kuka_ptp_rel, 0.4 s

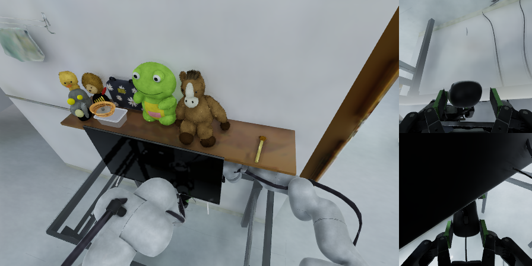R joints 161 -98 -111 -76 -13 124 -103, 528 98 16, -46 83 -33, 87 48 0, 50. L joints -58 30 30 -134 -146 154 -35, 496 152 16, 51 -39 -76, 61 79 0, 78. Camera -76 39 1141, 70 -2 -71, -6 -100 -3

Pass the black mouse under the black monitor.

R: PTP_REL {A1 0.15, A2 -0.05, A3 0.08, A4 0.32, A5 0.03, A6 -0.23, A7 -0.25}
R: GRIP(71.6)
L: PTP_REL {A1 -0.13, A2 -0.21, A3 -0.04, A4 -0.07, A5 -0.05, A6 0.19, A7 0.02}
L: GRIP(38.0)
